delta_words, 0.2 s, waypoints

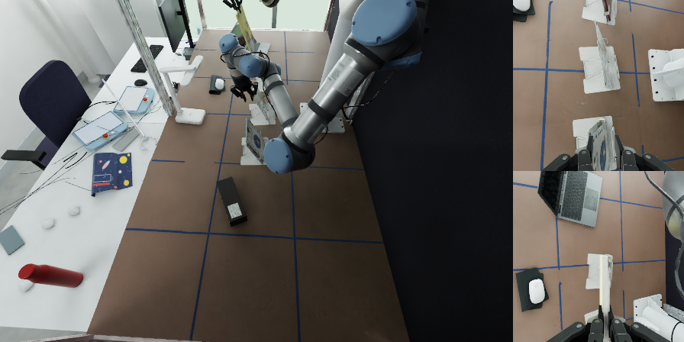R -105 553 1484, 35 93 -3, 93 -36 -10, 9. L -43 725 915, 22 96 16, 97 -21 -8, 34. Camera 1008, 0 84 55, 100 0 0

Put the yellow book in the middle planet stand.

R right 26 up 5 near 113 ccw 3 close 9 L left 2 up 9 near 119 tipnear 3 tipleft 5 close 1
